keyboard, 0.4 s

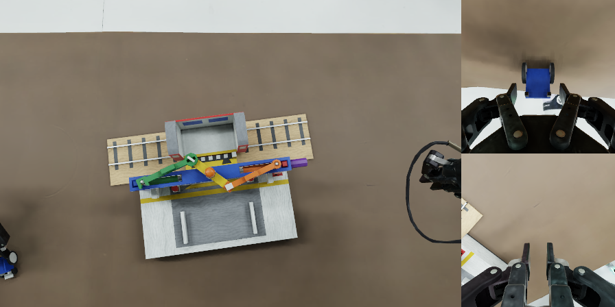R 399 614 40, 0 100 0, 81 0 -59, 20. L -577 823 -138, 21 71 -68, 95 0 30, 65. Camera 873, 1 99 15, 100 -1 0

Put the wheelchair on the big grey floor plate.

R> x1 L> x4
